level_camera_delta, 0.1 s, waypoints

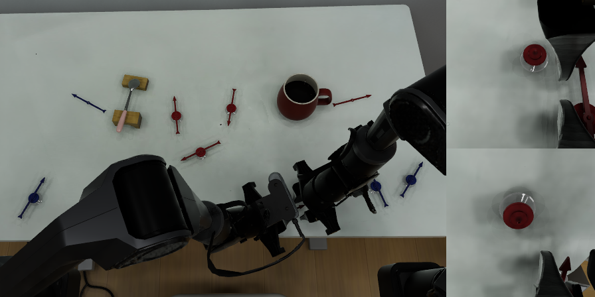R 157 811 175, -19 98 -10, 38 -2 -92, 29. L 117 814 163, 63 73 25, 37 0 -93, 22. Camera 855, -1 94 35, 100 1 0

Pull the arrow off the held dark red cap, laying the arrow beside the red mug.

R498500503501499501471 L500499500500500500490
